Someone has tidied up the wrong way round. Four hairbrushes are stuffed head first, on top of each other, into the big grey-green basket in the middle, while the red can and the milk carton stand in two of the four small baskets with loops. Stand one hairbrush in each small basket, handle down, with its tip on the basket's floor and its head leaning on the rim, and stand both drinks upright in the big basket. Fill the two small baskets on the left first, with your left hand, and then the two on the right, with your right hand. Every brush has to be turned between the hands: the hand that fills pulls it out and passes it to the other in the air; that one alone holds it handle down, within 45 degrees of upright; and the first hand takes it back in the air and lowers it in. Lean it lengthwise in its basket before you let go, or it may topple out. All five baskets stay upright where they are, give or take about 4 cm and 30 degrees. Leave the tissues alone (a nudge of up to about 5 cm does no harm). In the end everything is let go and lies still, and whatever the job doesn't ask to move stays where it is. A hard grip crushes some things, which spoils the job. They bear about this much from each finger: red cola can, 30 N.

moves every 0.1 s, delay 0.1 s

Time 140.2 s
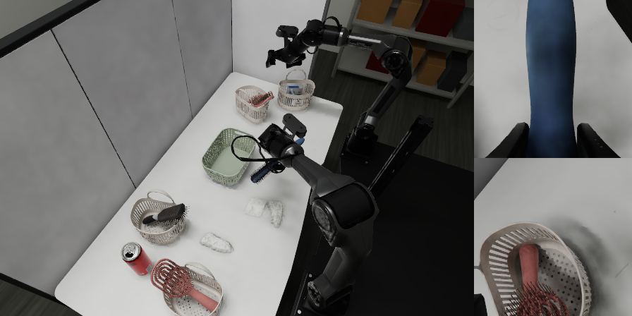C552 R535666494466581547593522528082 L532681395528584547564520426023

R529526516501507493500 L503502492497512511490
R523519512501505495500 L503501493498510509490
R524518511501505494500 L502501493498509509490
R527520510501505494500 L502501493497510510490
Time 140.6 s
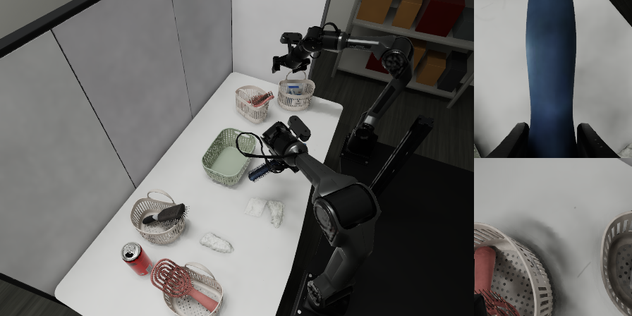C552 R543675498475584548596515522082 L532681393524588542554524419023

R532525511500506492500 L501502492497511511490
R524518509501505494500 L502501494498509509490
R525518508501505494500 L500500494498511511490
R528521507500505494500 L499500493497513513490
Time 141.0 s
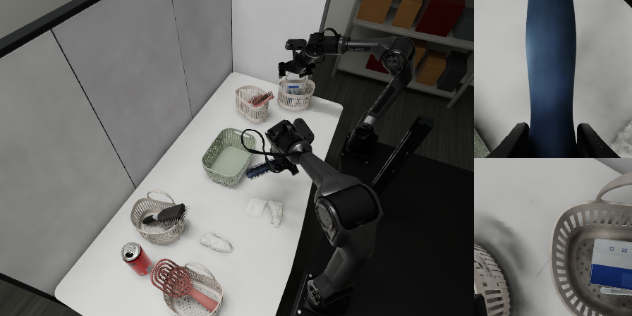C552 R551682500484586549598508517082 L531682392518591537544527414023

R525518506500504494500 L499500493497511512490
R521513505500503495500 L497498493497513514490
R517509505501503497500 L496497492496514516490
R512505504501502498500 L493496493496516518490
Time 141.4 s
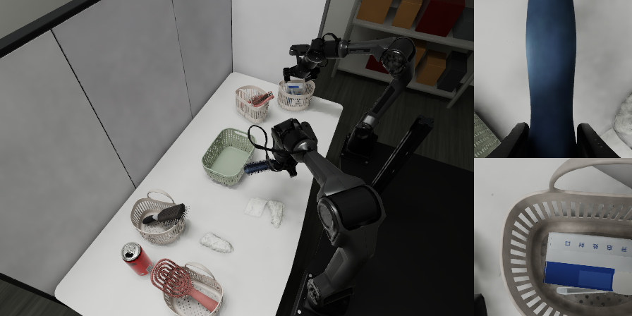C552 R558688501491587548599503513082 L530682390508594532528529409023

R507501503 L492495493496517519490
R504498502 L490493494496517520490
R503498502 L490491495496516521490
R503498502 L489488496496516521490
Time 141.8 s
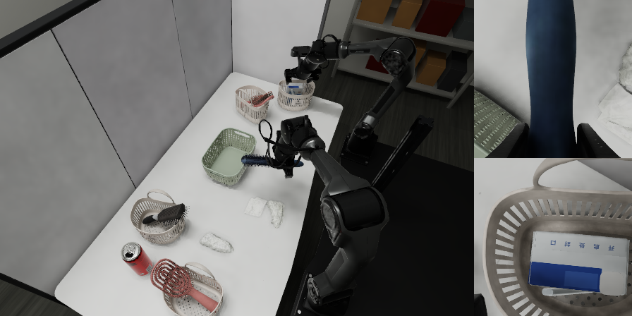C552 R559689501492588548599502512082 L527681388494596528506528404023

R503498502 L488487497496516521490
R503498502 L488484499496516521490
R503499501 L488483500496515521490
L488482501497514520490
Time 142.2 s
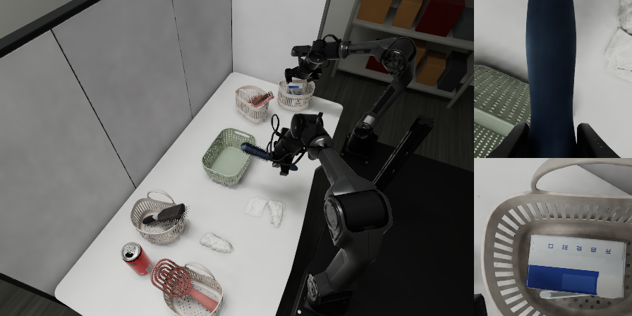C552 R559689501492587549599502512082 L523677388477594526485523404023

L490482501497513518490
L492484501498511516490
L494486501498509513490
L495488501499507511490
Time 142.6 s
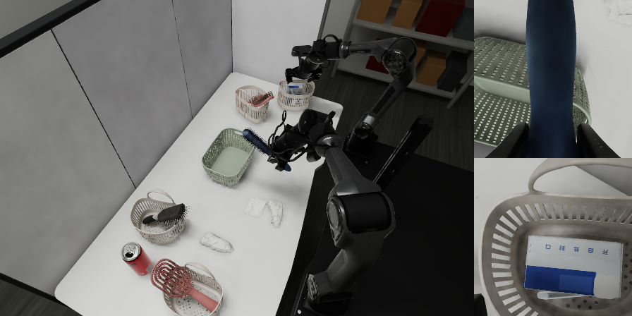C552 R560689501492587549599502512082 L520672389464589528470518406023

L496489501498507510490
L497489501499506509490
L497490501499506508490
L497490501499505508490
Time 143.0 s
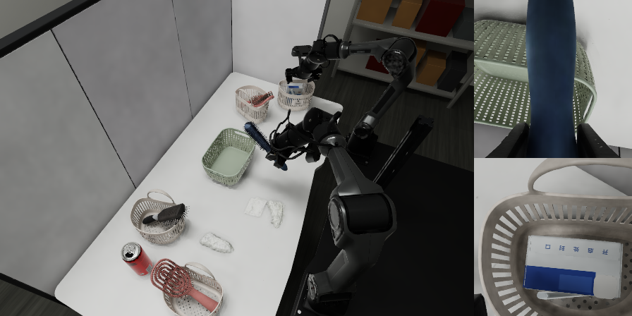C552 R560689501492587549599502512082 L519670389458586529464514408023

L499493500499504506490
L500495500499503504490
L501496500499503502490
L501497499
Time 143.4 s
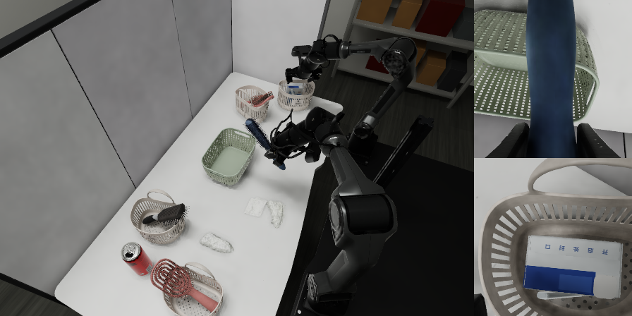C552 R560689501492587549599502512082 L518669390456585530462512408023

L501497499
L501497499
L501498499
hold
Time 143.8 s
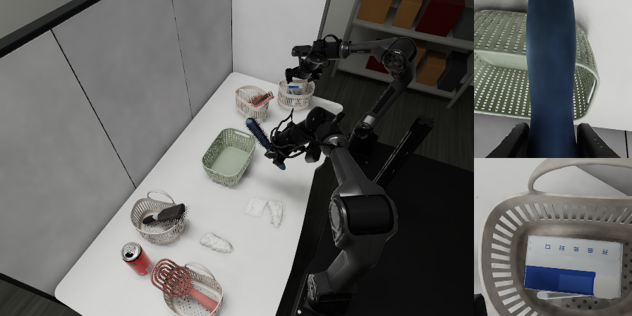C552 R560689501492587549599502512082 L519668390456585530460512409023

hold
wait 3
R500504502
R500509504500502500500
R499519509500503500500
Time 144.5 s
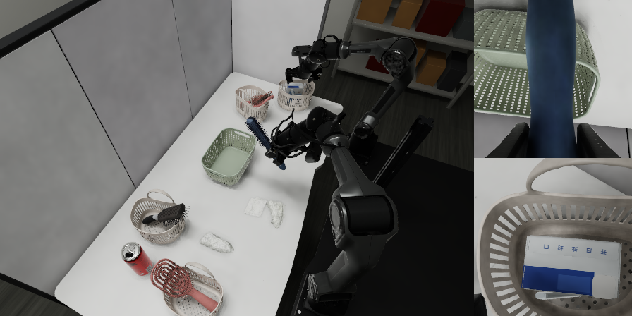C552 R560689502493587549599502511082 L519668390456584530460512409023

R497529513500504500500
R497534515
R496535515499502500500
R496530513
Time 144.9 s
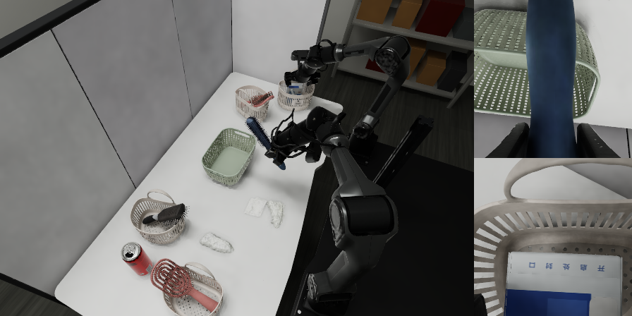C552 R561698506496587549600501507082 L519668390456584530460512409023

R496527511
R496520508
R496516506
R497511503
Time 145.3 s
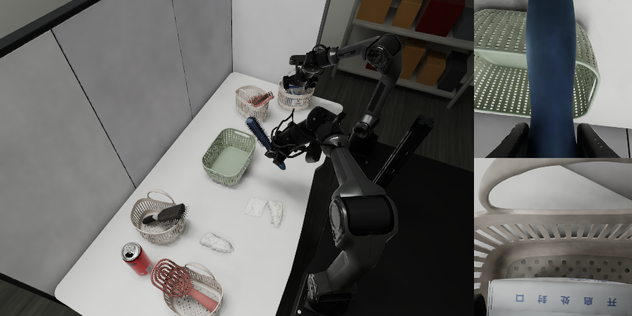C552 R560704509496587549600502506082 L519668390456584530460512409023

R497507501
R498506500499499500492
R498505500499499500492
R498505500499499500484
